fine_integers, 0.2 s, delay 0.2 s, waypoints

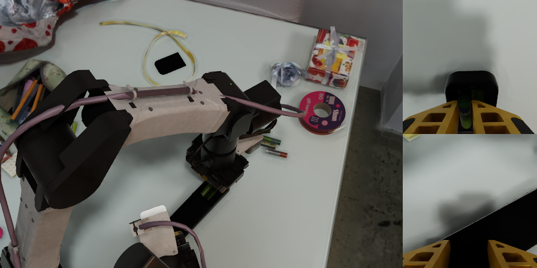R 136 19 26, 60 43 -68, 61 -79 4, 31. L 279 -40 34, -5 2 -100, -42 -91 0, 9. Camera -76 -125 841, 47 15 -87, 30 -96 0
13647,1856,2633,-25369,-8805,-11334,3064,27875,-3997,3357,-30548,6746,883,922

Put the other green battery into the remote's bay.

13318,1761,2275,-25487,-9045,-10916,3034,27575,-3861,2740,-30436,6720,1385,0
